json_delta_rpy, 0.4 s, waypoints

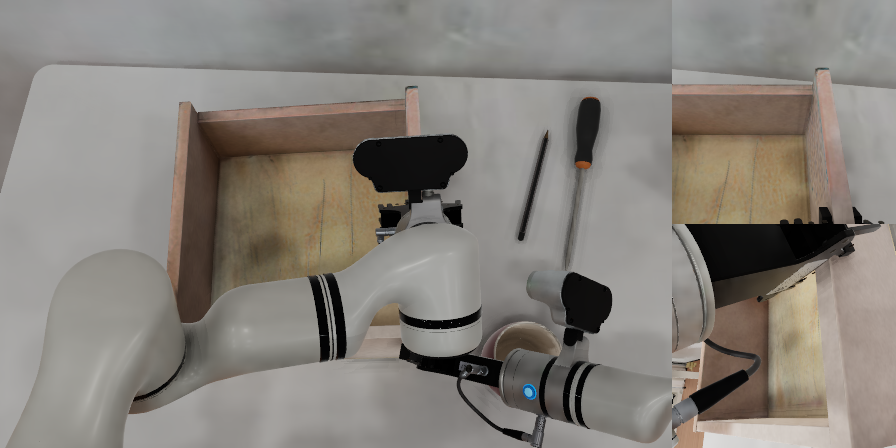R 282 -4 105, 27 75 -61, 2 -63 -77, 0. L 446 -18 131, 54 1 -84, 3 -100 1, 16. Camera 162 7 861, 34 9 -94, 2 -100 -9

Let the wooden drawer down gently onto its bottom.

{"right": {"position": {"x": 1.3, "y": -2.4, "z": -3.0}, "rotation": {"roll": 0.8, "pitch": -0.3, "yaw": 0.0}}, "left": {"position": {"x": 2.1, "y": -1.3, "z": -2.8}, "rotation": {"roll": 0.7, "pitch": -0.3, "yaw": 0.1}, "grip": 0.00}}
